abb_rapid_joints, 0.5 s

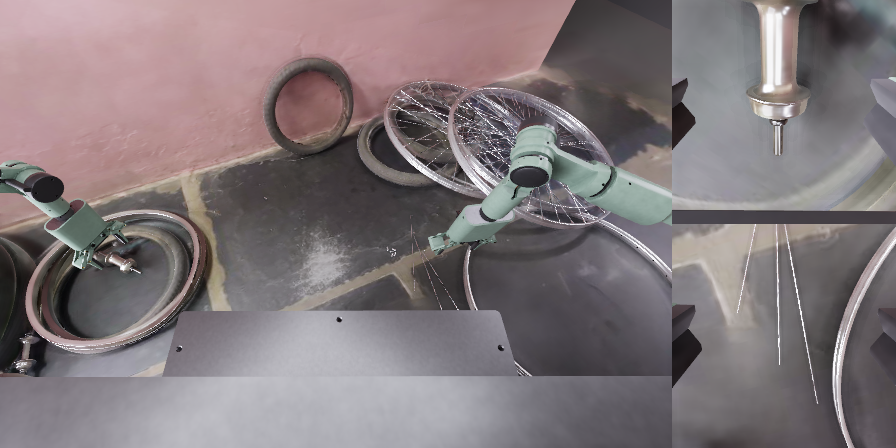R joints 146 -56 -140 -103 61 98 59, 501 -283 196, 16 2 -99, 15 -99 0, 75. L joints 38 32 4 -74 -91 44 -92, 553 646 83, 0 0 -100, 91 -41 0, 75. Torso joints 19. Base. Camera 108 1 883, 56 1 -83, 0 -100 -1
T_ROB_R: MoveAbsJ [146.1,-56.4,-140.1,-102.6,60.8,98.1,59.4], vmax, fine, tool0;
T_ROB_R: g_MoveTo 75.4;
T_ROB_L: MoveAbsJ [38.1,31.6,3.9,-73.8,-91.4,44.4,-91.7], vmax, fine, tool0;
T_ROB_L: g_MoveTo 75.4;
Set_torso [19.0];
Set_base [0.0,0.0,0.0];

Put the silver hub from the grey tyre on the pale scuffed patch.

T_ROB_R: MoveAbsJ [146.6,-56.4,-140.1,-102.9,61.2,98.4,59.6], vmax, fine, tool0;
T_ROB_L: MoveAbsJ [37.4,31.2,4.5,-74.2,-91.7,44.3,-91.8], vmax, fine, tool0;
Set_torso [13.9];
